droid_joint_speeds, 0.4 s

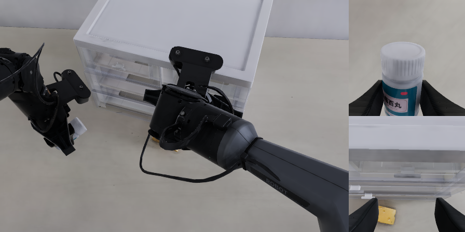R joints 45 109 -87 -41 61 84, 366 -31 184, 62 -15 -77, -24 -97 -1, 57. L joints -11 104 -66 -4 54 47, 337 240 87, 5 -6 -100, -78 -63 0, 35. Camera 8 -7 706, 53 3 -85, 5 -100 0

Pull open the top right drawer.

[-0.11, 0.05, -0.09, 0.03, -0.04, -0.12, 0.43, 0.00, 0.00, 0.00, 0.00, 0.00, 0.00, 0.79]
